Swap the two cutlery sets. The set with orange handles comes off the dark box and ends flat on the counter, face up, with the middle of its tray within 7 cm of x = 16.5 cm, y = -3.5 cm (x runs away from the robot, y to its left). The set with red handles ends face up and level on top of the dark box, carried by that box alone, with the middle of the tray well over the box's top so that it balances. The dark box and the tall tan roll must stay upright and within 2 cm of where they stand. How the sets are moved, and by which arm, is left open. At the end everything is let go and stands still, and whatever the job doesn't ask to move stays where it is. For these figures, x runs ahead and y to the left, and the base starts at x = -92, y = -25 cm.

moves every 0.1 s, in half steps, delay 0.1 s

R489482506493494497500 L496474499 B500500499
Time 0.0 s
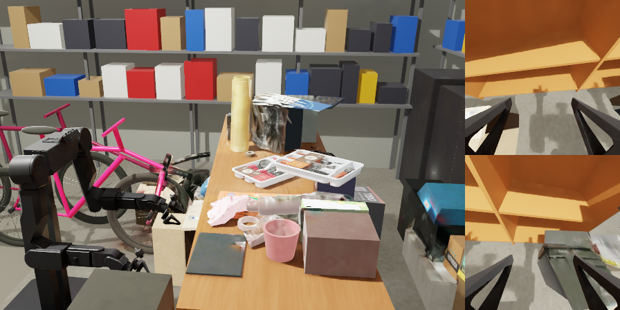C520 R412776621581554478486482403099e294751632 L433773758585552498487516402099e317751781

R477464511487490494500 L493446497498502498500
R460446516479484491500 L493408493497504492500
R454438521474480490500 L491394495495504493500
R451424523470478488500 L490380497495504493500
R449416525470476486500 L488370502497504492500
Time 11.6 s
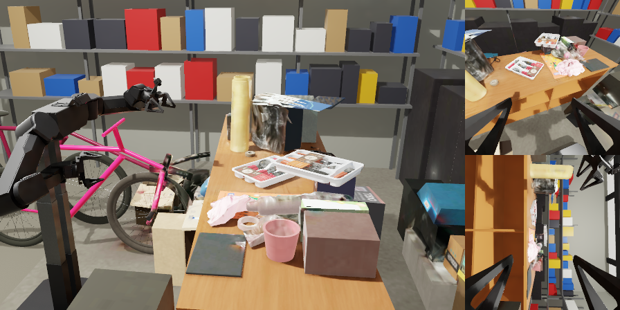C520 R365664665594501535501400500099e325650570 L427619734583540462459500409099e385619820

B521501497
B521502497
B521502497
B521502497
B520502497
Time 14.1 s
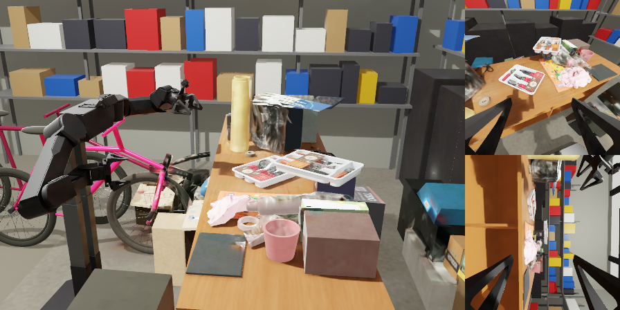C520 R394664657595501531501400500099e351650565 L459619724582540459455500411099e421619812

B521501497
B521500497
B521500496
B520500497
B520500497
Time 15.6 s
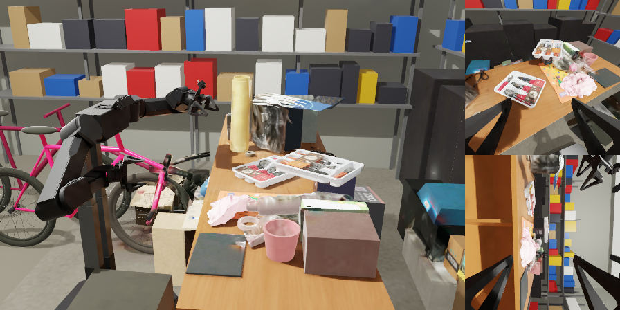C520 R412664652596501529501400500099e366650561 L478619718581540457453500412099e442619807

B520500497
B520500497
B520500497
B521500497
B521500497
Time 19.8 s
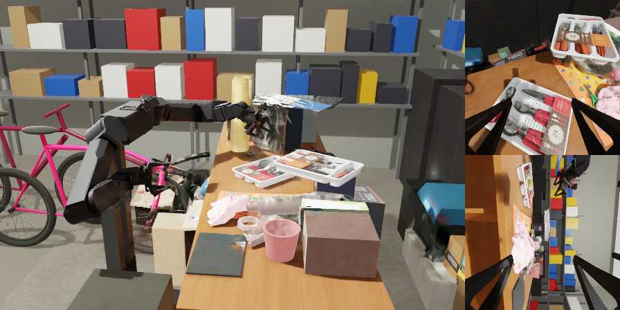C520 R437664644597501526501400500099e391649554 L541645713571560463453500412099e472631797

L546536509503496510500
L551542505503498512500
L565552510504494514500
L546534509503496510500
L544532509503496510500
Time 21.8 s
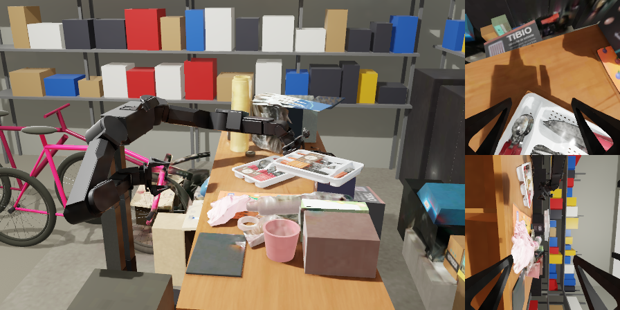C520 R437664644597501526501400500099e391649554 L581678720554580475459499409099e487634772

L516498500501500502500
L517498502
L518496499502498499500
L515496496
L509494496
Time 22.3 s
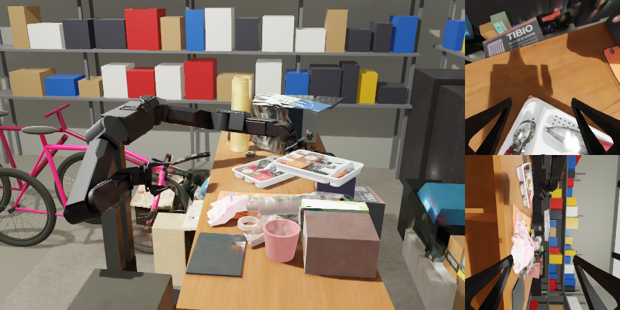C520 R437664644597501526501400500099e391649554 L584680721553582476459500409099e489634768

L507490496
L505488497
L505486495
L504486493
L504486493
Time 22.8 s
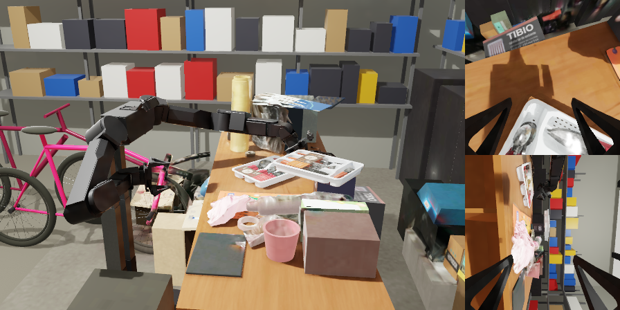C520 R437664644597501526501400500099e391649554 L584681721553582477460500409099e489634767

L502490493
L501496498
hold
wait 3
L506510498
L512522497
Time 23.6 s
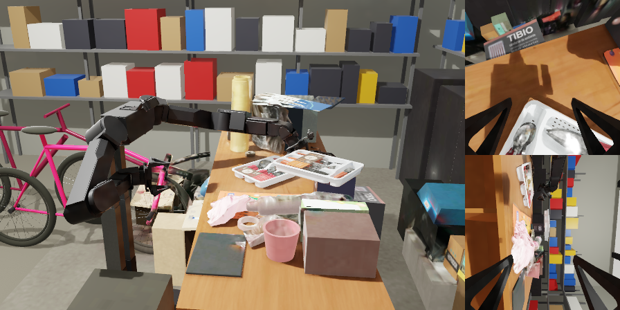C520 R437664644597501526501400500099e391649554 L585679721553581476459500409099e490633766

L516540498
L515552502
L508556508502496506500
L503554512502496506500
L491548515503498510500
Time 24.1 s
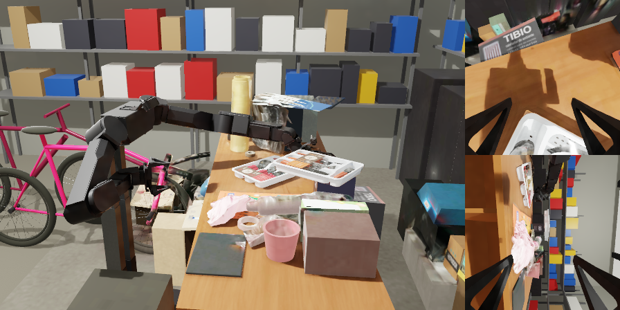C520 R437664644597501526501400500099e391649554 L589686719554581476458500409099e492634759

L479542514507498517500
L470526512509498520500
L465514507510500522500
L462504504509502525500
L460504504509502525500
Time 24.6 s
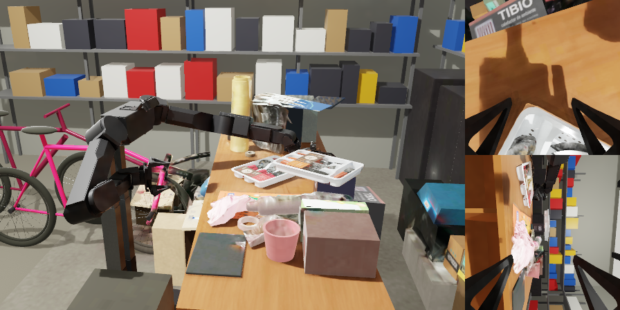C520 R437664644597501526501400500099e391649554 L584693722541590483460501408099e492635757

L463502510510500522500
L463502508508500523500
L463500508508502523500
L463500508508502521500
L463500508506500515500
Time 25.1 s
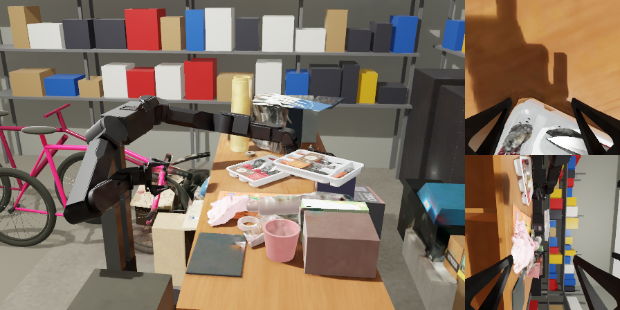C520 R437664644597501526501400500099e391649554 L574693723521597491459500409099e492633758

L463500508503500510500
L460502513502502506500
L454508514502502506500
L449512511500504508500
L449512509500504506500
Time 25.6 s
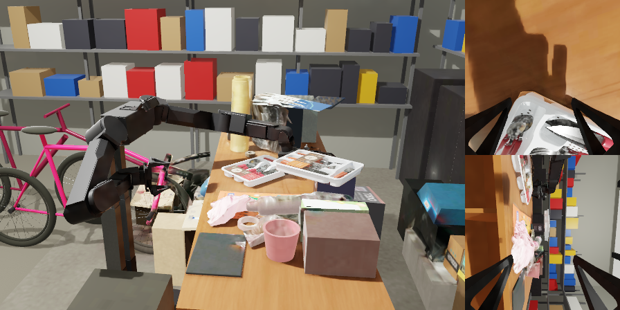C520 R437664644597501526501400500099e391649554 L566691724515599495460501408099e490633764

L449514511
L447514510e482494548
L447514512e483488544
L450512515505504503500
L450512513
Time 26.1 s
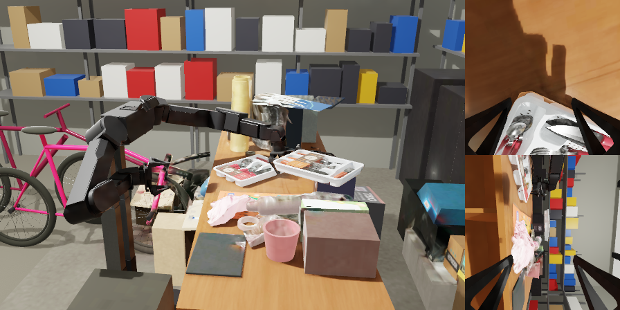C520 R437664644597501526501400500099e391649554 L557691725514599494460500408099e487633774

L448512514
L446514514e481488538
L448514514e482484536
L446512516503504505500
L445512512
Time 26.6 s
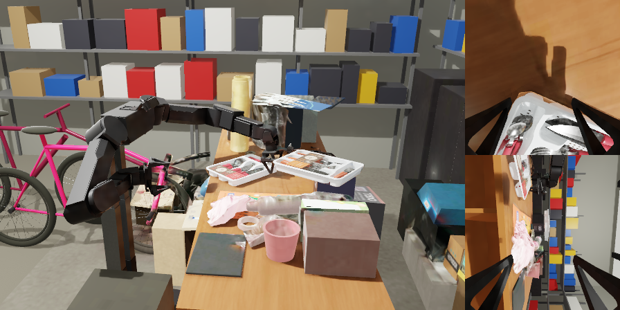C520 R437664644597501526501400500099e391649554 L548691727515599494460501408099e483631781

L443514513
L441516513
L441516513e481484532
L440516514e481480530
L442512515503504505500
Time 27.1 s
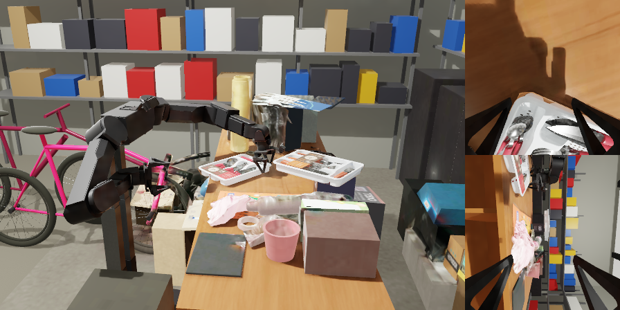C520 R437664644597501526501400500099e391649554 L539691729515599493460500408100e480629788

L446510514
L445510512
L443512513
L451514511e485488521
L459514511e490484515
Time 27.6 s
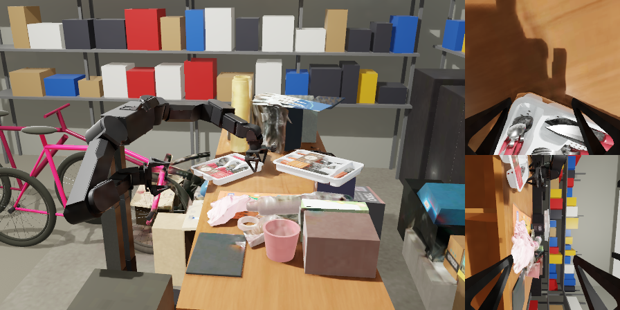C520 R437664644597501526501400500099e391649554 L530691730515599494460500408100e476627792

L474502511
L487492507501500502500
L506466507497498497500
L519440503496500493500
L527430501493498489500
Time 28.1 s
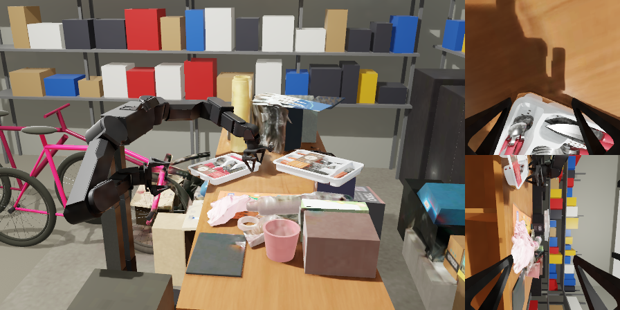C520 R437664644597501526501400500099e391649554 L528689731515599494459501409100e476624793

L527440501493498489500
L514466505497498495500e495476505
L504484509e495482505
L499496513
L497504513
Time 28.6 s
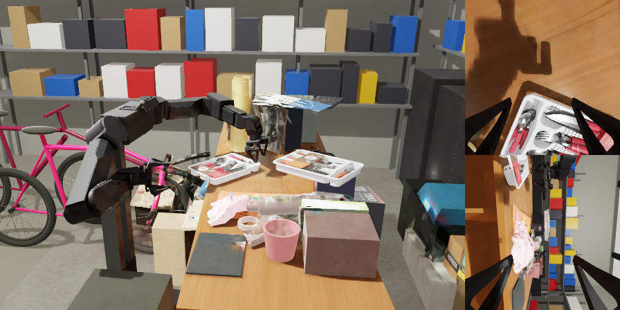C520 R437664644597501526501400500099e391649554 L532679729521597491458501409100e476619794

L495504512
L497504511
L496502509
L497502505
L496502501
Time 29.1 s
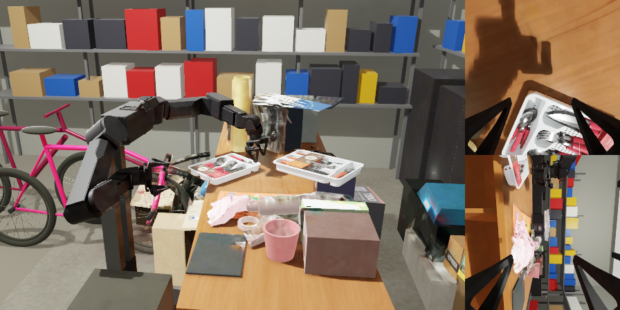C520 R437664644597501526501400500099e391649554 L532679730521597492459501409100e475619794

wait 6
R500506515 L502496493502506493500
R501512527 L506492484505510486500
R500514548 L508488475507516480500
R496522555 L505484464508522477500
R495522561 L505480457509524473500
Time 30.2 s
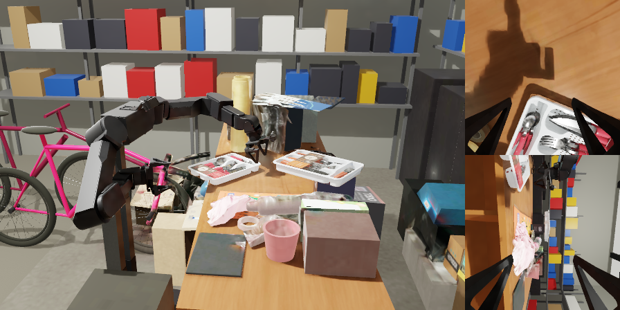C520 R438665649597500525500400501099e396657559 L533679730529596494455508411100e475619794

R496524565 L509474448508528469500
R498528563e513586559 L506474443509530471500
R499528560502496501500e496582557 L505476447509526473500
R498530556 L507476448509526473500
R503526557 L508474444509528471500
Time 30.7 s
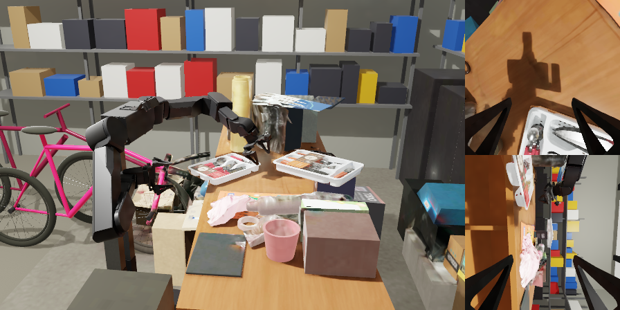C520 R437671664596501527501400500099e403677572 L536676722550586495443529423100e477618791

R502526562 L506472445508528469500
R501528558e479566561 L504474445509528471500
R499530558e467566563 L505476447509526473500
R498534556 L507474448509524471500
R502528564 L505474447509526471500
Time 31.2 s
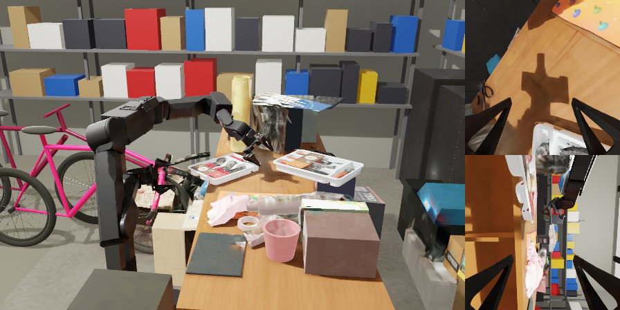C520 R437678677596501527501400500099e403692587 L539672713569571490440550438100e480618787

R502528564e482548565 L504476445511528470500
R500532562e469546562 L505476449511526470500
R498536556 L503476450509524473500
R503528557498500501500 L505474449509526473500
R504526561 L507474447509526471500
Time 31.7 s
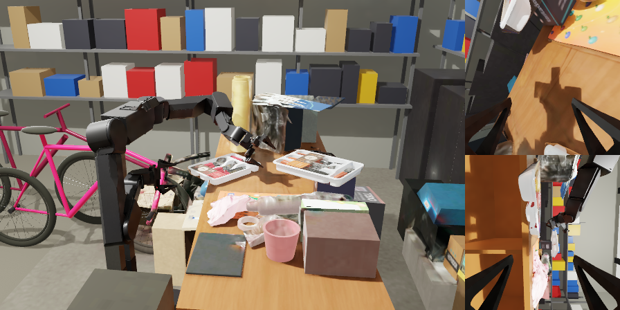C520 R437684692596500528501400499099e401702602 L541668704582553481444570456100e482617783

R500526562e475530560 L510474452509524471500
R498526563e469530562 L506478453509524473500
R499530558 L514474457511522470500
R506524563 L513472455511522470500
R506522561 L514472453510524468500e511504479
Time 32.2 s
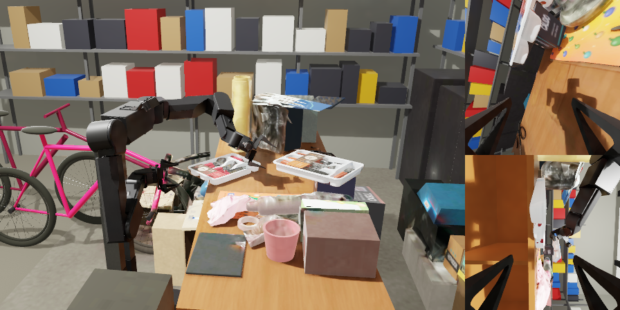C520 R438689706596500528500400500099e399708616 L542665695588534466456586474100e485617779

R503522557 L513474453510524468500e511506479
R500520548e481512546 L514482459507520473500
R499518542e480510541 L511484456509520473500
R498512523 L509484456509520473500
R499506513 L510486458510520475500
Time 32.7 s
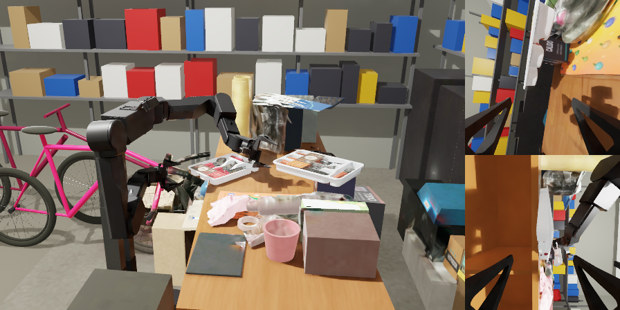C520 R439693717596501528500400500099e398710626 L544659686586515451477597488100e487618775

L509486471508514481500
L508486475506512484500
L505482474504512482500
L507484471504510484500
L503486472505510486500
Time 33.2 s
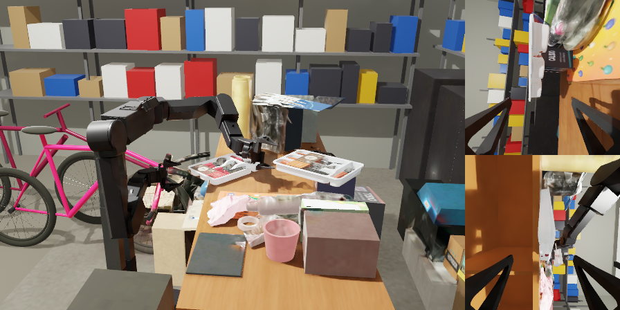C520 R439693718596501528500400501099e398711627 L546658681582506442490599496100e488618772

L504486474505510486500e504506491
L504482476505510486500e504506491
L507484478501508487500
L503484479500506492500
L501490481
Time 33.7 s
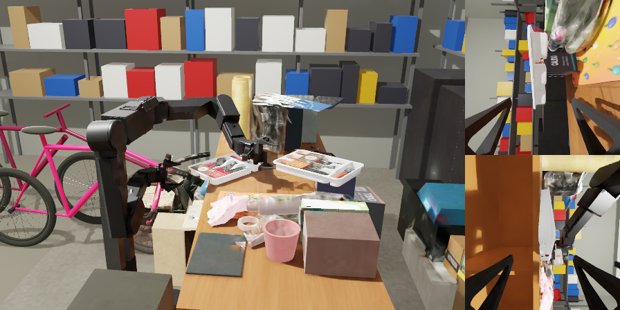C520 R439693718596501528501400500099e397711628 L547657678578501437499600500100e489619771

L498490484
L498488486
L498490486
L498490486
L499490488
L500492494
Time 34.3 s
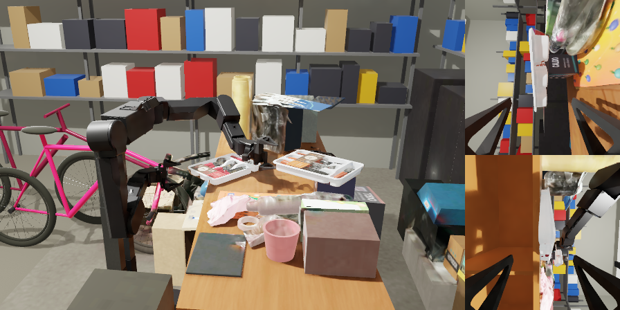C520 R439693718596501528501400500099e397711628 L546657676577500436500600500100e489619770

L501494498
L499496498
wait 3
R515496500 L510496489
R530494503 L520496480
R547492506 L534496470
R558494508 L541496468
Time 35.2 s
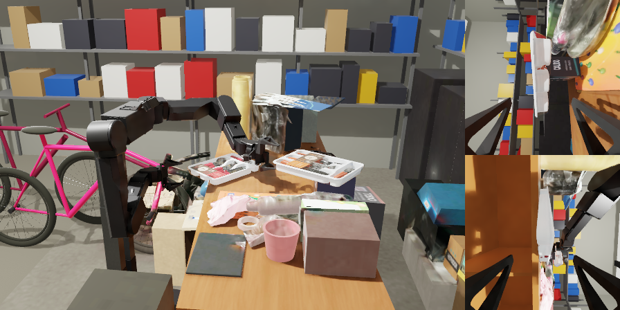C520 R441693719596501528501400499099e398711629 L548656673576500435500600500100e490619767

R562494507 L546498469
R556496508 L544500472
R551498512 L541502477
R548498510 L535506483
R536498505 L525506491
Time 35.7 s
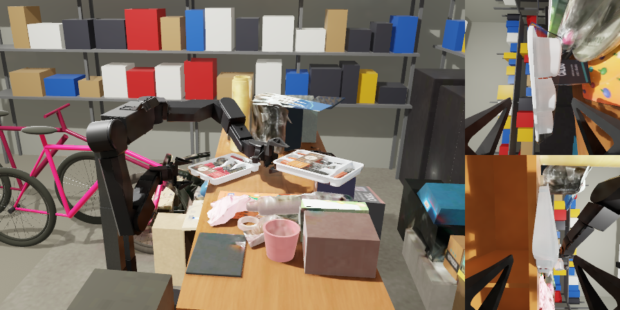C520 R453692722596501528501400500099e404709631 L557654664576499435501600499100e493620757

R527500501 L521508494
R521500503 L521506494
R521496503 L518506491
R519496503 L514506492e501514489
R515496500 L510508497e501514498
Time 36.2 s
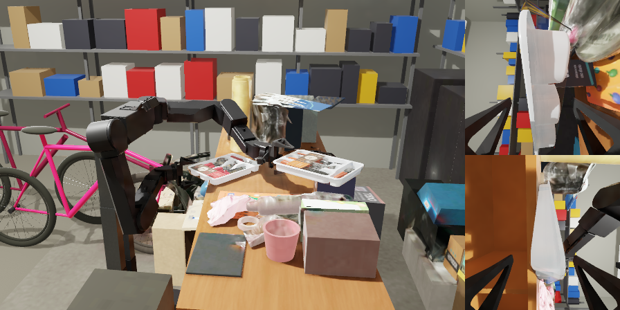C520 R457692723596500527500400500099e407709633 L562654661576499436501600500100e494621753

R510498499 L510508499
R508498498 L511506495
R508498500 L514502490
R508496498 L509504494
R508496498500498500460 L506506500500498500460
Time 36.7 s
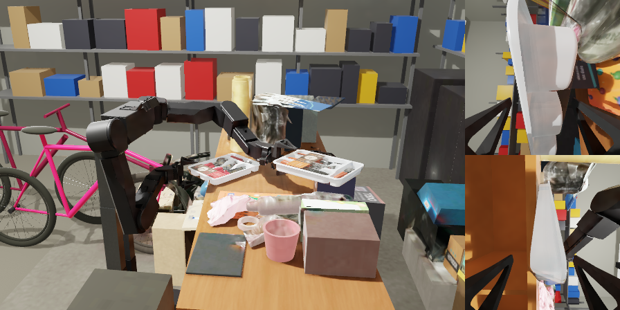C520 R458693723596501527501400500099e408708633 L564654659576499436501600500100e494622751

R506496498499500498460 L503508505500498500460
R501498498500500500460 L501508504501500502460
R500500500500500500460 L501508502501500502460
R500500500500500500460 L501504504500500500460
R502500499500500500464 L501502504500500500464
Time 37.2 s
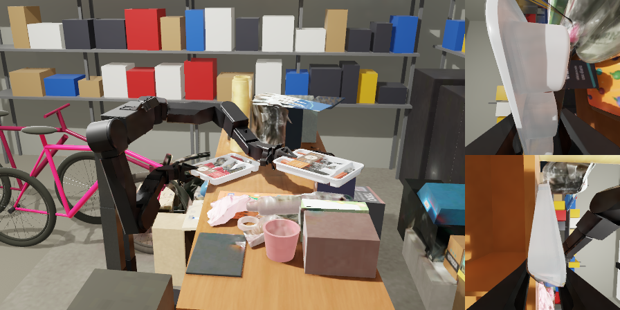C520 R459692723596500528500400500036e409708633 L564655659577500436501600500037e494623750

R502500499500500500464 L501502504500500500464
R500500500500500500464 L501500504500500500464
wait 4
R500492500 L500488500
R500482500 L499478498
R500470500 L499458498
R500462500 L501444502
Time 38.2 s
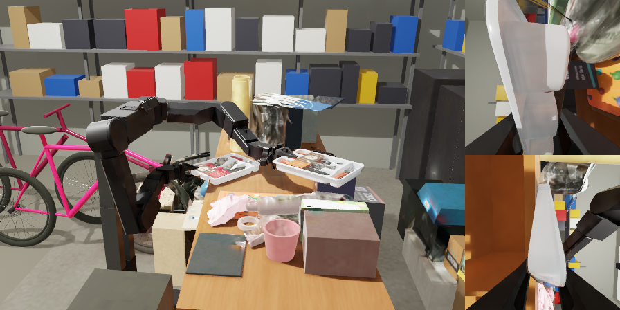C520 R459691723596501528501400501037e409708633 L565655659577500436500600500037e494622751

R499454498 L499432519499498496490
R499446496 L498426533497496495490
R498444486505500497490 L503422557495492495490
R500444477507498496490 L506422571494490493490
R499446473509498494490 L505424565494490491490
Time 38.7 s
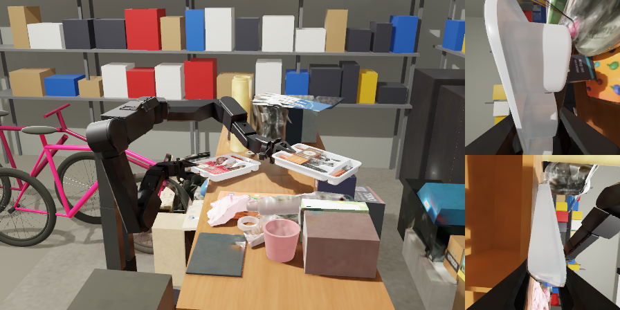C520 R459688722596505529504400505037e411707633 L563651666578505438496600504037e493617758

R499444457510500491490 L502428564494490491490e481478561
R498444447511498493490 L497432561494492491490e477482562
R498442438511496493490 L496428569491492490490
R499444457510498491490 L500434546492496492490
R497446457510500491490 L500432548494494491490
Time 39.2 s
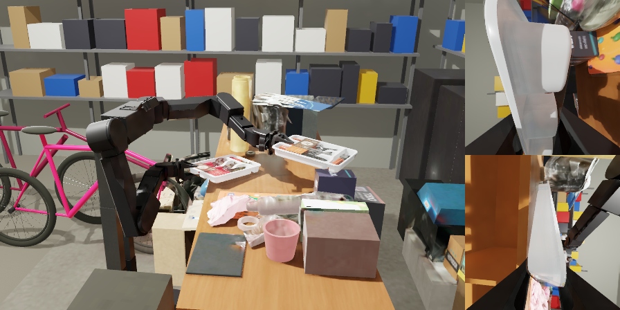C520 R459686713595506530505400505037e410706623 L564648683583506445496600504037e488615771

R496448453511498493490 L500422556493492489490
R496446437509496494490 L496416565491492488490
R500450452508500492490 L503428551493492489490
R498444453510500489490 L503434549493492489490
R493442450512496491490 L500430556493494489490
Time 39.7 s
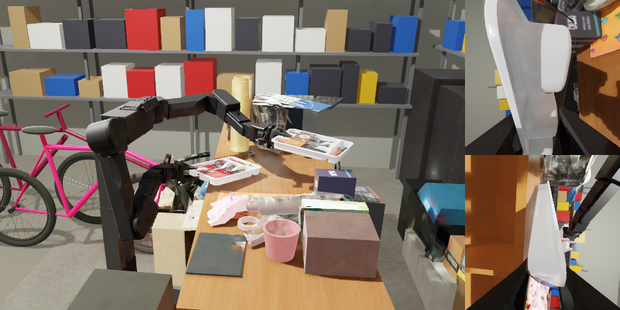C520 R459684703595507532505400506037e409703612 L563645696587506451496600503037e483613781

R496440429510496491490 L498424571493492489490
R500450444508500490490 L502428555493492489490
R497446451510500489490 L499434552493492489490e471492541
R493442448510496491490 L492440558494490491490e467496546
R494442437508498492490 L488440557493492489490
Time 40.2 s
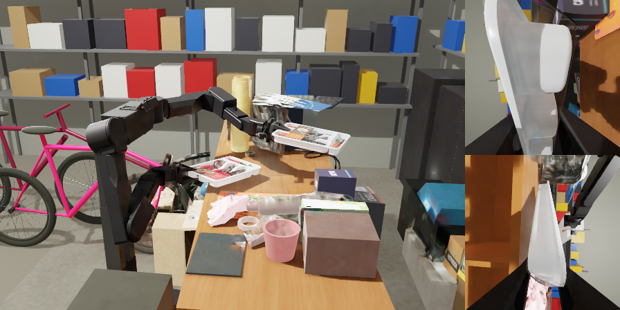C520 R459682692593506535505400504037e406699600 L563641710590505457496600503037e478612790

R499442426508500490490 L484452558494490491490
R496438429510496491490 L476462550496490491490
R492438438508496490490 L472464536495494489490
R497440433507498488490 L465476532494494491490
R497438433510496489490 L459490533496492493490
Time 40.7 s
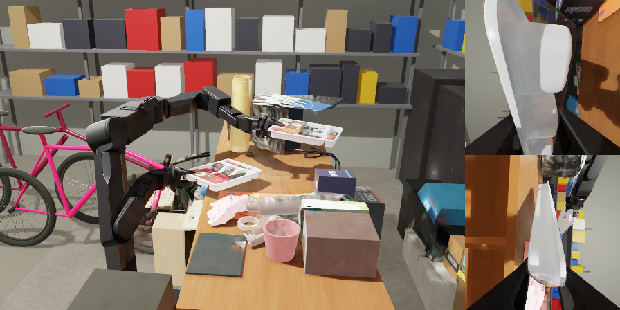C520 R459679676593507537506400504037e401689582 L558640723593504465497600502037e470613799

R496440445506498490490 L466488528496496493490
R507438447503500489490 L468488529497494495490
R514428451508498490490 L466484530496492493490
R513428453507500486490 L469480523496496491490
R523426453504504484490 L475486521496496493490
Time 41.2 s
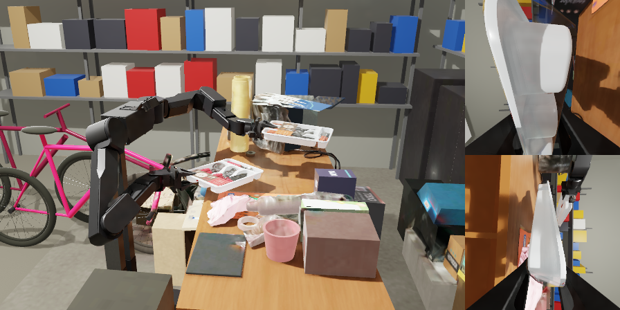C520 R461674662592508538507400503037e396677570 L551645731596504471497600502037e465615804

R529424461505500488490 L476484519496496493490
R523430471505500488490e512454474 L481478513496498493490
R527428462502504485490 L491472506496498493490
R532432463504502491490 L498466501496500493490
R530436465501502489490 L499464496496502491490
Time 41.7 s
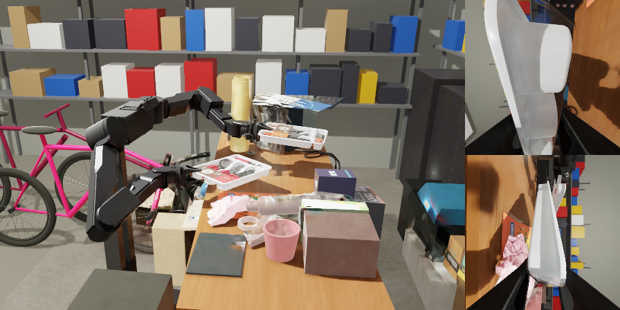C520 R468667654593507537507400501037e396667563 L547648735597504474496600502037e462616807

R534428458500504485490 L499464498496500491490
R538428457503504489490 L500464500496500493490
R527438468501504487490 L499466498496500493490
R532434463500504485490 L502466499496500493490
R532434463501502489490 L502470499498500492490
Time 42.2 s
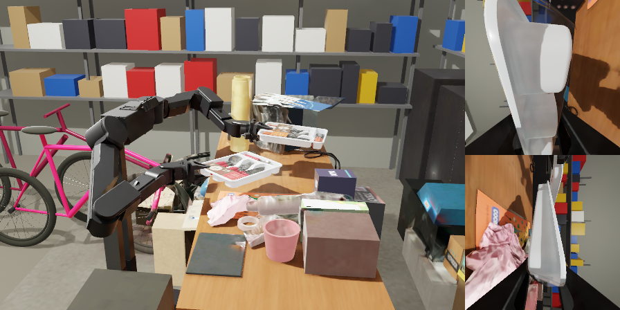C520 R477659644594506534506400501037e396658559 L546647734596503474497600501037e462615807

R531434461501504487490 L502478501
R531434461500506485490 L502488499
R523442471501502489490 L500494500
R521444476499502490490
R517446477501502489490
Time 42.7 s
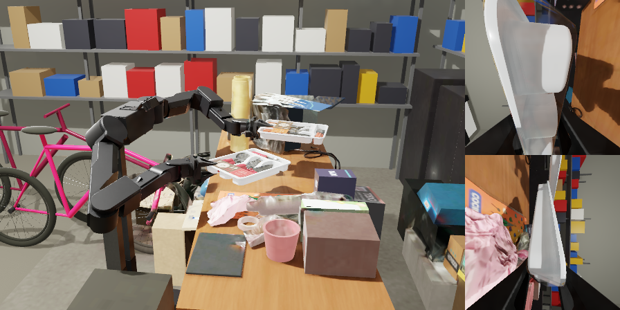C520 R485653637595506532506400501037e396652556 L547644734596500474500600501037e462615807

R509452487501500487490
R506456490501500489490
R506456490501500489490
R507452488501502487490
R507454486501502489490
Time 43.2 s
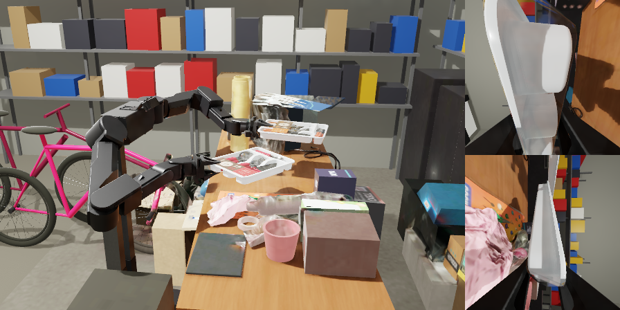C520 R488651634595506531506400501037e396650556 L547644734596500474500600501037e462615807

R507454488501500489490
R507452488499500490490
R506454490499502490490
R500458494501502487490
R498460499501500487490
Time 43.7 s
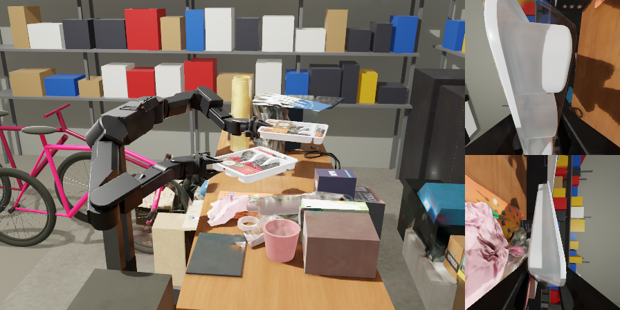C520 R490649631595506531506400501037e396648555 L547644734596500474500600501037e462615807

R496466499502500491490
R496466499502500491490
R496464499501500489490
R494470502502498491490
R495480503
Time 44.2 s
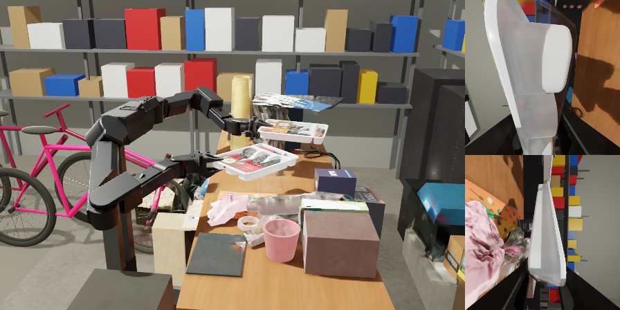C520 R490646631595503530504400500037e396648555 L547644734596500474500600501037e462615807

R495490503
R499492502
R498496501
R500496500
hold
